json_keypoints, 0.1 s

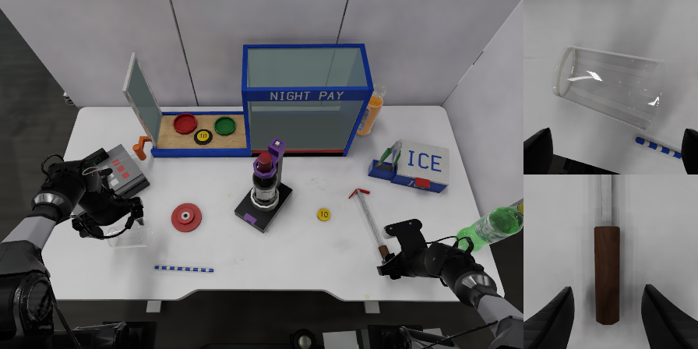R 187 -320 49, 23 7 -97, 26 -97 -1, 46. L 243 336 118, -9 -2 -100, 39 -92 -2, 87. Camera -4 -9 855, 47 2 -88, 2 -100 -1
{"right": {"points": [160.1, -328.1, 165.8, 178.6, -287.9, 49.5, 195.7, -351.5, 48.8]}, "left": {"points": [253.8, 337.8, 237.0, 263.8, 286.3, 116.6, 222.5, 385.1, 118.5]}}

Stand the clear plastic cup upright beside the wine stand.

{"right": {"points": [160.0, -328.1, 165.7, 178.5, -287.9, 49.3, 195.6, -351.5, 48.7]}, "left": {"points": [255.1, 320.5, 240.7, 248.4, 277.5, 116.5, 246.1, 385.2, 126.4]}}
